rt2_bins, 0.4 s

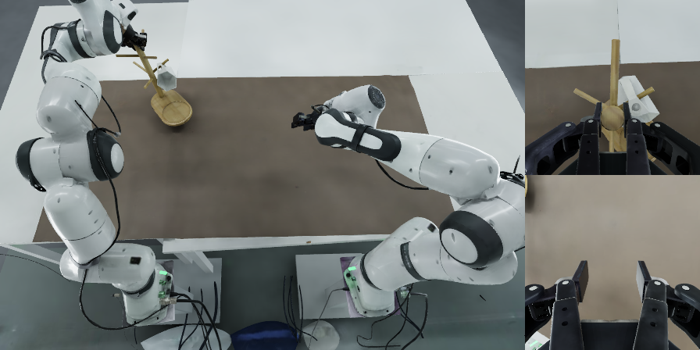R 470 -167 206, 32 49 -81, 9 -87 -49, 50. L 772 423 314, 44 -7 -89, -6 -100 4, 26. Camera -183 -6 1118, 45 -2 -89, -3 -100 0

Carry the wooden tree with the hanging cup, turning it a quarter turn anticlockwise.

0 128 128 128 128 128 128 111 105 96 128 129 128 168 255
